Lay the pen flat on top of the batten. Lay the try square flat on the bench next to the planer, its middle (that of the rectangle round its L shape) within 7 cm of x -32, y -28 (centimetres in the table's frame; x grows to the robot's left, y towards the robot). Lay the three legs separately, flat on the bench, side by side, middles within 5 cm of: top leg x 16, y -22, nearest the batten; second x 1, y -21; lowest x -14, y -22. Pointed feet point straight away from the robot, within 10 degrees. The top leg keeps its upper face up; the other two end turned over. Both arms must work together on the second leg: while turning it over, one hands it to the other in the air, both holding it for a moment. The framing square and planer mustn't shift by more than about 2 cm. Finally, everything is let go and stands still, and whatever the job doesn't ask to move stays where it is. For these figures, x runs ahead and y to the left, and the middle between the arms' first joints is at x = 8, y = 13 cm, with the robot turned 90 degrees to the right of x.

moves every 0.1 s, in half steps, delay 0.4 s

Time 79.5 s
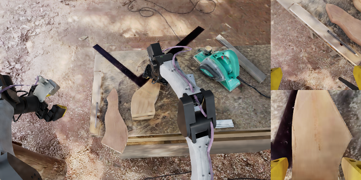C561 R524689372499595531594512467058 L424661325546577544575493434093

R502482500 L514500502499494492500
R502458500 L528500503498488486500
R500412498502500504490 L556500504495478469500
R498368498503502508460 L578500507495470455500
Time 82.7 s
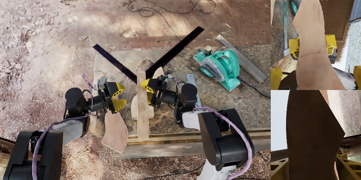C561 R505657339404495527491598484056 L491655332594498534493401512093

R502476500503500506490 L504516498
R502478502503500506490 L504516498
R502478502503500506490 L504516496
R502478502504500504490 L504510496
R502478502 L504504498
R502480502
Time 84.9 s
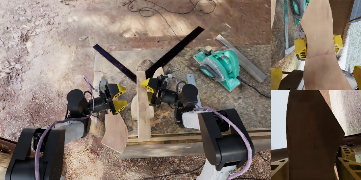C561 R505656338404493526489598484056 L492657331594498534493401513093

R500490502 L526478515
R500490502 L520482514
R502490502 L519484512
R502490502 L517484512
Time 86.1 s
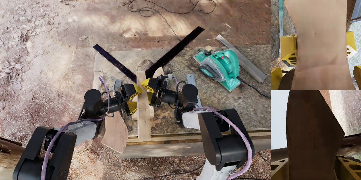C561 R505656338404493526489598484056 L507655330595497532493401513075

R500490502 L501504506494498501460
R502490502 L501504506
R500488502 L501504506
R500490502 L501504506
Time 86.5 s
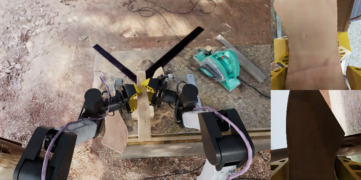C561 R506656338404493526489598484056 L507654330595497532493401513074

R500490502 L501504506
R502490502 L499504506
R500488502 L499504506
R500488502 L499504506
R498488502 L498504504
R498488502 L498504504
R498488502 L498506504
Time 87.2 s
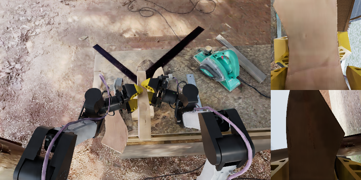C561 R506656338404493526489598484056 L507654331595498532493401514074

R498488502 L498506504
R498488502 L498506504
R498488502 L498504504
R498490502 L498504504
R498490502 L498504504
R498490502 L498504504
R498490502 L498504504
R498490500 L498504504
R498490500 L498504504
R498490500 L498506504
R498490500 L498506502
R498490500 L498504502
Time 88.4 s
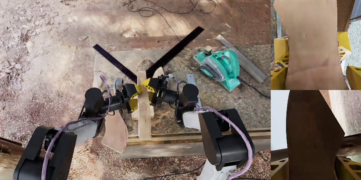C561 R506656339404493527489598483056 L507654331595498532493401514074

R498490500 L498504502
R498502500506500501540 L498492502
R498516498504500500540 L498482500
R498530496504498500532 L498474500
R499556494 L500450496508504497490
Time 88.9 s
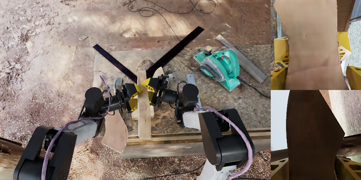C561 R506656339404493527489598483056 L507654331595498532493401514074

R523556497 L501450494508504497490
R547554497494500497500 L503450492513506495490
R577550509491510491500 L493450491518502502490
R605552528490526485500 L485456494521496510490
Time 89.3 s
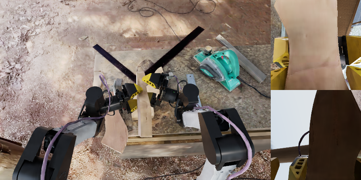C561 R506654339404490527487598488094 L507657332594503535495402521074

R589560550487548468500 L462470494519488528490
R561562561487562454500 L448482494519482544490
R527582561479562439500 L438482493523482559490
R521614565468562428500 L438480495526486569490
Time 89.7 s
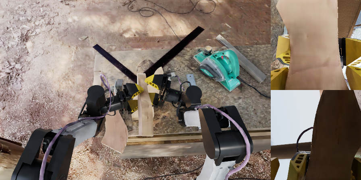C561 R513655341404491527488599490094 L507658332593507535499403523073

R529638566459558417500 L441478501526496575490
R536650556454556406500 L441478505523502579490
R541650543453548400500 L443480504519510581490
R543648531452540394500 L445480502517516580490
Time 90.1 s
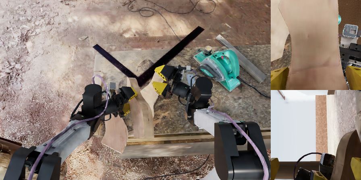C561 R518647351416502555504600502094 L498665330582536545525408530073

R548646522450532390500 L447478504513522578490
R553652516446526387500 L453482507510528576490
R555670510441520385500 L455492509502532575490
R558680501435514382500 L455500509498534574490
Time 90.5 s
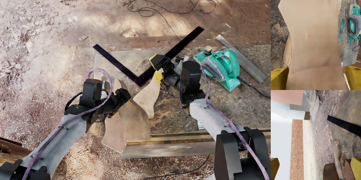C561 R517649363440531574538592491094 L486670330557569544562429532073

R559674493433508380500 L459498509494534568490
R560660489433504380500 L463494510495534560490
R561678481436500390500 L472486513499530544490
R561702473437498398500 L480482514502524532490
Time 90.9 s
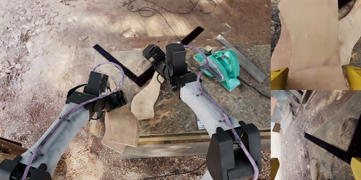C561 R518650374470555578570568479094 L478673328528590534590463525073

R561712457443498421500 L494478515506518515490
R554698454448498442500 L504474519509512505490
R546652453458498461500 L512474521512508497490
R539622456463496470500 L515472526513508493490
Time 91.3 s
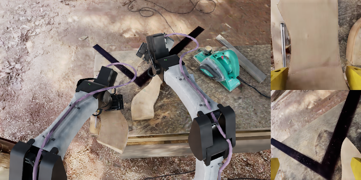C561 R519658380501570572590530470094 L471677327504597523599492513073

R533612457465496474500 L519472526513506491490
R531610457465496476500 L519472526513506491490
R529612457464496478500 L519472526513506491490
R529614455462496478500 L519474526513506491490
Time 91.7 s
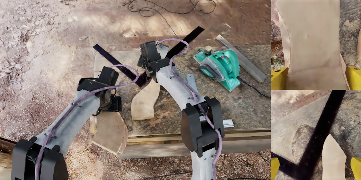C561 R521669380512574566593515467094 L469677326500598521599498511073

R529614455462496478500 L519474526513506491490
R529614455462496478500 L519474526513506491490
R529614455462496478500 L519474526513506491490
R529614455462496478500 L519474526515506492490
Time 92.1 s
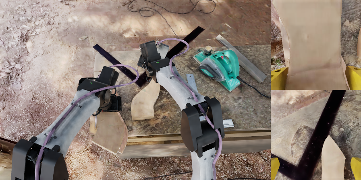C561 R521669380512573567593514467094 L469677326500598521599498510072

R527604457466498480500 L519474526515506492490
R524578465472498485500 L517476524513504491490
R517538476483500490500 L517476524513504491490
R512508487493500495500 L515476524513504491490
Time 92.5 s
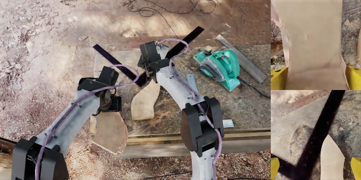C561 R522673379514575564594510468094 L469676326500598521600498510072

R511504489494502497500 L516476522513504491490
R511504489494502497500 L516478522511504491490
R511504489494502497500 L516478522511504491490
R509504489494502497500 L516478522511502491490
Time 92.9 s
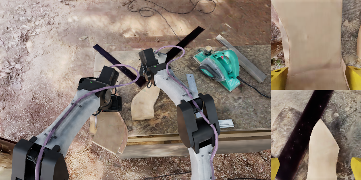C561 R524682375517581557595502468094 L470676326500598522600498509072

R511504489494502497500 L516478522511502491490
R511504489494502497500 L516480520511502491490
R511504489494502497500 L516480520511502491490
R509504489494502497500 L514482520511502491490
R511504489494502497500 L514482520511502491490
R509504491 L514482520511502491490
R507504491 L514480520511502491490
R507502493 L514480520511502491490
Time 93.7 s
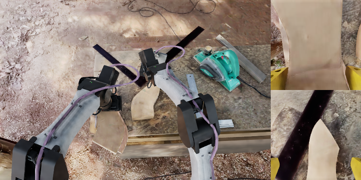C561 R524682375518581556595501468094 L470676327500598522600498509072

R507502493 L514482518511502493490
R507502493 L514482516509502493490
R507502493 L514482516509502493490
R509526493 L514482516509502493490
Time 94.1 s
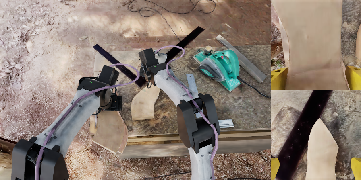C561 R524682375518581556595501468094 L470676327500597523600498509072

R509546493496504500500 L512482515509502493490
R507552493 L512482515509502493490
R506552499500506500500 L512484515509502493490
R506546503 L512482515509502493490
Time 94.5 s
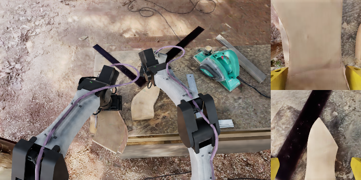C561 R524683375518581556595501468094 L470676327500597523600498509072

R504540504504506502500 L512484515509502493490
R504534504504506502500 L512484515509502493490
R501528506504506502500 L512484515509502493490
R504524504504506502500 L512482515509502493490
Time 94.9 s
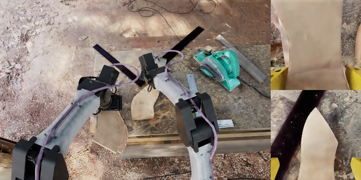C561 R525690373520582553595498468094 L470676327500597523600498509072

R504520504502506502500 L512484515509502493490
R504522500 L513484514509502493490
R504524500 L511484511507502493490
R504524500 L511486511507502495490
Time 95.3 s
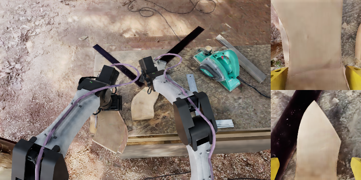C561 R525694373520582554594499467094 L470676327500597523600497509072

R504520500 L509486511507502495490
R504516500 L509486511507502495490
R504512500 L511486511507502495490
R504510500 L511486509507502495490
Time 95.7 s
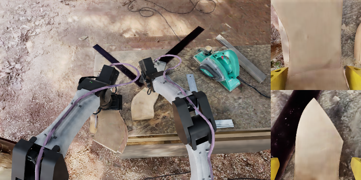C561 R525696373520582554594499467094 L470675328501597524600497509072

R504512500 L509486509507502495490
R504510498 L511486509507502495490
R504510498 L511486509507502495490
R504508500 L511486509507502495490
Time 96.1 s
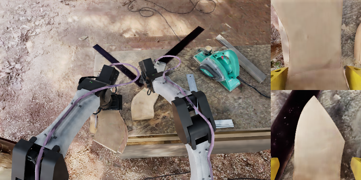C561 R525696373520582554594499466094 L470675328501597524600497509072

R504508500 L509486509507502495490
R504506500 L509486511507502495490
R502506500 L509486509507502495490
R502508500 L507486509505502494490
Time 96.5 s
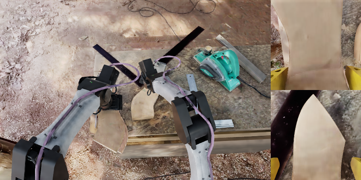C561 R525697373520582554594499466094 L470675328501597524600497509072

R504506500 L507486509505502494490
R504506500 L507486509505502494490
R502506500 L505488507504502496490
R502506500 L504490504
R504506500 L504490504
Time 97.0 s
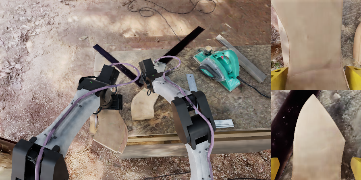C561 R525697373520582554594499466094 L471675328502597525600496508072

R504506500 L504490504
R502506500 L504490504
R502506500 L504490504
R502506500 L504490504
R502506500 L503490506
R502506500 L504490504
R502506500 L502492504
R502504500 L500492504
R502504500 L500494502
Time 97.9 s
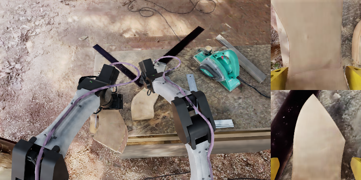C561 R525697373520582554594499466094 L471675329503597525600495508072

R502504500 L500494502
R502504500500502500460 L502494502
R502504500500502500460 L500494502
R502504500500502500460 L500494502
R498502500500498502460 L500494502
R496502500500498502460 L500494502
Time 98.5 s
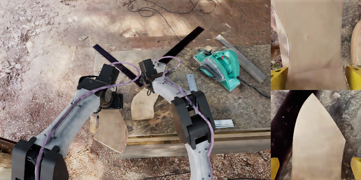C561 R525698373521582554594499465077 L472674329503597525600495507072

R496502500500496502460 L500494502
R496480500 L500494502
R496458500 L500494502
R498420496 L500494502
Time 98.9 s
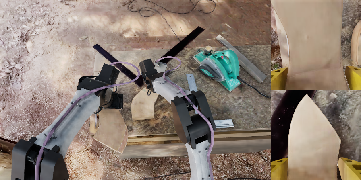C561 R526697373522581554593499463062 L472674329503597525600495507072

R503384494498494500490 L502494500
R534370470500486502490 L502494500
R562358453506478503490 L500494500
R590362434511470507490 L500494500
R598376431515464508490 L500494500
R592398436519458508490 L520494502
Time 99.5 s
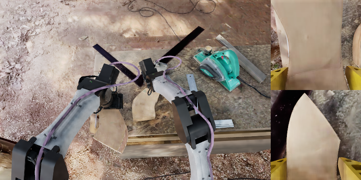C561 R528696371523584549593495464061 L472674329503597526600495507072

R581412441519454508490 L540494503500498500490
R570416448519452508490 L582496505498496500490
R566414453521450508490 L610508505494494499490
R544418469523456507490 L634526503488490503490
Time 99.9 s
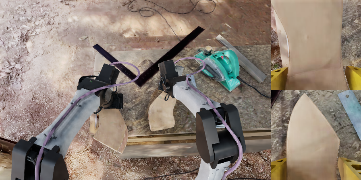C561 R548685355519586547596495471061 L472674329503597526600495507072

R526424481522460504490 L641538498483486506490
R500436500522466504490 L617574495483482508490
R481444512520472504490 L589606494485482508490
R476448515518480504490 L533640490485482510490
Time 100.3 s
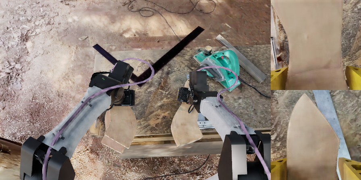C561 R566681342510587549599498484061 L490669332508595529600491503072

R480446518520484504490 L500652496489484511490
R482444518520488504490 L484632502495486507490
R484444518520488504490 L483610504497490508490
R484444518520490504490 L489586507499492506490
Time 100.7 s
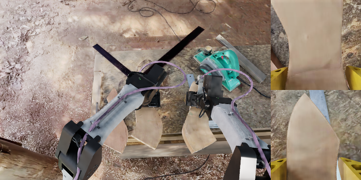C561 R568680339505586550600498493061 L511680331508597524599491505072

R486444519520490502490 L489574509502492504490
R486444519520490502490 L486572500497494506490
R486444519520492502490 L480572496495494507490
R486444519520492502490 L479564494493494509490
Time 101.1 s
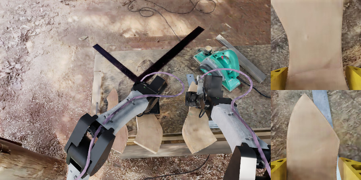C561 R568680339504586550600499494061 L511694331506597522599492508072

R486444519520492502490 L479554492493494509490
R486444519520492502490 L477546489493494509522
R486444519520492502490 L477542489493494509522
R486450517518492502490 L477544487493494509520
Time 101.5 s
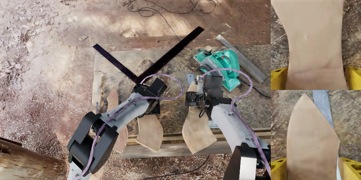C561 R568680339504586550600499494061 L512698332507597525599490508072

R488464515514492504490 L474544485491494511500
R493482511508494503490 L474544483491494511500
R495490507 L472544481490494513500
R497492508 L472544481490496513500
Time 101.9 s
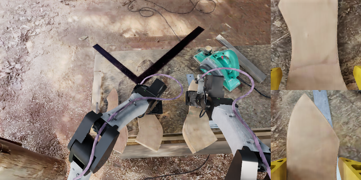C561 R567676340503584555600499496061 L512699333508596526599489508093

R499492508 L472544481490496513500
R499492508 L472544481490496513500
R499492508 L472544481490496513500
R499492508 L472544481490496513500
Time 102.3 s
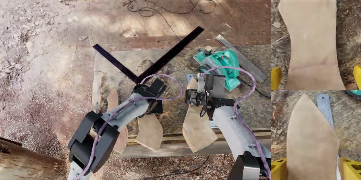C561 R566675340501583556600500498061 L513699334508596526599489509093

R499492508 L474542483491496511500
R501492506 L480536486491496509500
R501492506 L485528492493496507500
R501494506 L489522493495498506500
R502494504 L489520493495498506500
R502494504 L489520493495498506500
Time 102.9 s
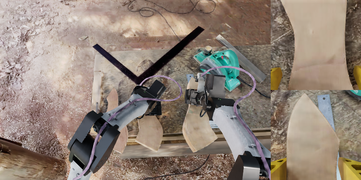C561 R566674341500582557600501498061 L511701332506597524599492509093

R502494504 L491520493495498506500
R502494504 L491520493495498506500
R502494504 L491520493495498506500
R502494504 L491520493495498506500
R502494504 L491520493495498506500
R502494504 L491518493496500504500
R502494504 L493512493
R502496504 L494508495
L494508495
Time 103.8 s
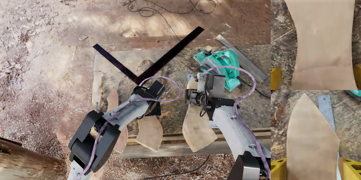C561 R566674341500582557600501499061 L510702332504597524599493511093

L493508493
L493508493
L493508493
L493506493
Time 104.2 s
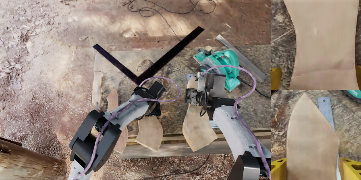C561 R566674341500582558600501499061 L510703332504597524599493511093

L493506493
L496484496
L498464496
L504418498
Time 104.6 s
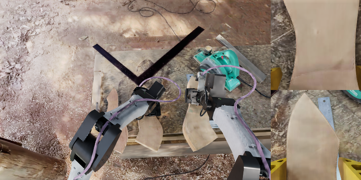C561 R566674341500582558600501499061 L510703332505597524599493511093

L512378503498498500500
R490498499503504508490 L509364505503490476500
R478494499506506517490 L500370498505480454500
R456486497514512536490 L485398486505474434500
R436480495518514550490 L487412494509472419500
R413476488523516567490 L502420504516474409500
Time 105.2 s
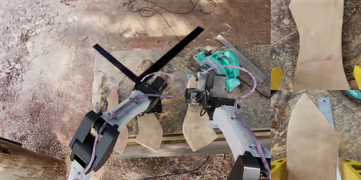C561 R566673342500582558600501499061 L512692334505597524599492512093

R401474487523516579490 L519420514521478404500
R394472490522514589490 L528412521526484398500
R394468494519512595490 L529400525530488395500
R392460498517508597490 L525390527534494393500
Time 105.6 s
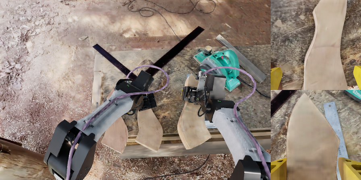C561 R560670342490575565598518494061 L503684330526593526590467529093

R392452498517504601490 L523380527538500394500
R388446497513498602490 L519370524542510394500
R388440495510494604490 L516360520546516397500
R388436495506488603490 L511356513549524405500
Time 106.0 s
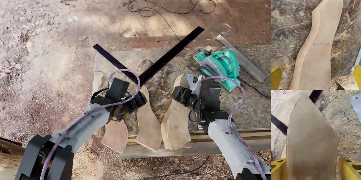C561 R546669340468561572583554490061 L500681330556574536563433540093

R388440495500484603490 L507354507552530413500
R396450492495480596490 L510372501548532431500
R405450487492478588490 L509394491542530448500
R427452486494480572490 L512412485536526466500
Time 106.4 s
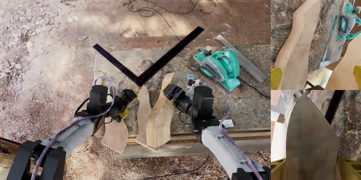C561 R531663340446538575553585494061 L497674332580539546524409535093

R445456484495484560490 L512426483531520479500
R468466484497488542490 L510442485523516489500
R482480484499492528490 L510458485519512492500
R490492485498496518490 L508466487517510496500
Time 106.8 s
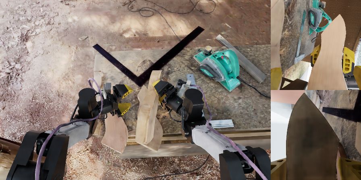C561 R517659341430517569518598493061 L496664334589509544499403523093

R494500485496496514490 L505468489517510496500
R494508485495498511490 L505472489514510498500
R496512485493498509490 L505472489514510498500
R495514487493498509490 L505472491514508498500
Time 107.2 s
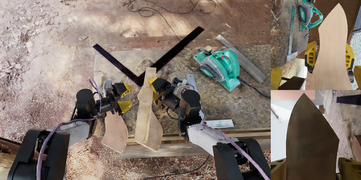C561 R514654341426506567505600496061 L497660334591504542496402519093

R495514487493498509490 L505472491514508498500
R495514487493498509490 L505472491514508498500
R495512487493498509490 L505472491514508498500
R495512487493498509490 L505472491514508498500
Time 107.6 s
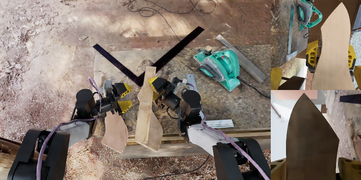C561 R514653341426505567504600497061 L497660333591504541496402518093

R495512487493498509490 L505472491514508498500
R495512487493498509490 L505474493512508497500
R497512488493498509490 L503478494510506497500
R497512488493498507490 L502482498508504499500
